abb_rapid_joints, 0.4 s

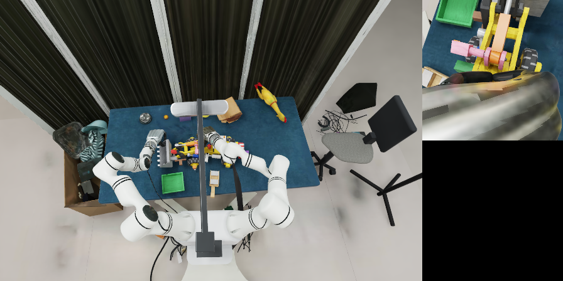R joints 56 -110 66 -89 13 54 244, 449 29 136, -23 45 -86, 95 31 -9, 0, tips -3 96 109, -19 100 141, -18 82 83, -33 77 73, -53 77 67. L joints -62 -79 3 -80 28 39 12, 502 232 70, 0 -42 -91, 100 4 -1, 4, tips -6 99 127, 14 105 154, 19 77 104, 39 77 99, 54 76 80. Camera -154 7 1356, 45 -3 -89, -6 -100 0
T_ROB_R: MoveAbsJ [56.2,-110.1,66.2,-89.5,12.9,54.0,244.3], vmax, fine, tool0;
T_ROB_R: g_MoveTo 0.0;
T_ROB_R: Set_thumb [-3.1,95.7,109.1];
T_ROB_R: Set_index [-18.9,100.4,141.4];
T_ROB_R: Set_middle [-18.0,82.2,82.6];
T_ROB_R: Set_ring [-32.6,77.3,73.1];
T_ROB_R: Set_little [-52.5,77.2,67.4];
T_ROB_L: MoveAbsJ [-61.7,-78.5,2.7,-80.3,27.9,39.3,12.3], vmax, fine, tool0;
T_ROB_L: g_MoveTo 4.3;
T_ROB_L: Set_thumb [-6.3,99.1,127.0];
T_ROB_L: Set_index [14.5,104.5,154.2];
T_ROB_L: Set_middle [19.5,76.8,104.5];
T_ROB_L: Set_ring [39.0,77.0,98.8];
T_ROB_L: Set_little [54.2,75.6,80.5];

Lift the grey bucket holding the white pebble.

T_ROB_R: MoveAbsJ [56.4,-110.0,66.1,-89.2,13.1,54.5,244.3], vmax, fine, tool0;
T_ROB_R: Set_thumb [-3.1,95.6,109.3];
T_ROB_R: Set_index [-18.9,100.2,141.2];
T_ROB_L: MoveAbsJ [-67.2,-75.1,5.3,-85.4,19.2,42.1,18.1], vmax, fine, tool0;
T_ROB_L: g_MoveTo 0.0;
T_ROB_L: Set_index [14.5,104.3,154.1];
T_ROB_L: Set_ring [39.0,76.9,98.6];
